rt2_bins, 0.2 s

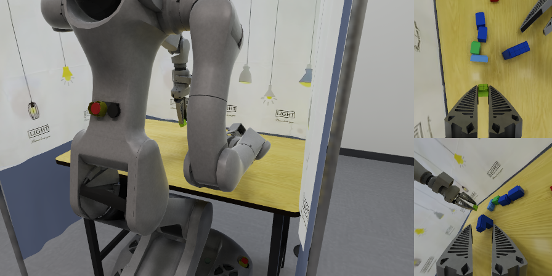R 423 -12 70, 63 73 -25, 30 -53 -79, 60. L 579 156 89, 2 -1 -100, -100 6 -2, 31. Camera -604 -440 529, 86 35 -38, 37 -93 0

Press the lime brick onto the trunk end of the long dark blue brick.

0 128 128 128 128 128 128 127 125 118 126 85 125 134 255
